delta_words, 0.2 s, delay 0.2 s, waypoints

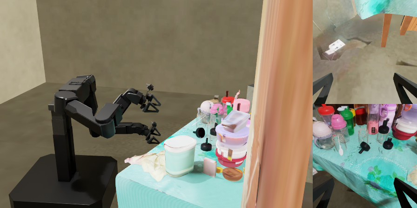R 8 661 1758, 90 42 -11, -12 0 -99, 99. L 17 1076 2205, 87 50 0, -9 15 -99, 99. Base. Camera 832, 0 34 94, 100 0 0

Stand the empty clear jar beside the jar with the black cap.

R left 1 down 1 away 1 tipaway 1 B520498512
